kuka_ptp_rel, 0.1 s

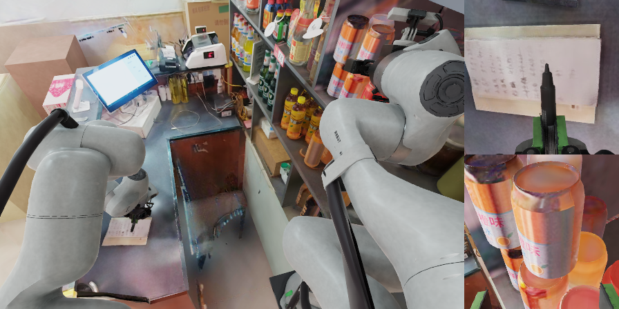R joints -28 -70 -5 -168 -3 165 -1, 344 -483 832, 81 -44 -38, -48 -88 -1, 87. L joints -17 56 16 -120 39 175 -31, 505 281 121, 7 27 -96, -25 -93 -28, 12. Camera -129 6 1144, 65 -18 -74, -26 -97 0

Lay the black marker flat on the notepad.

R: PTP_REL {A1 0.03, A2 0.23, A3 -0.37, A4 0.10, A5 -0.05, A6 0.13, A7 -0.30}
R: GRIP(86.3)
L: PTP_REL {A1 0.01, A2 -0.15, A3 0.03, A4 -0.13, A5 0.04, A6 0.03, A7 0.00}
L: GRIP(0.0)
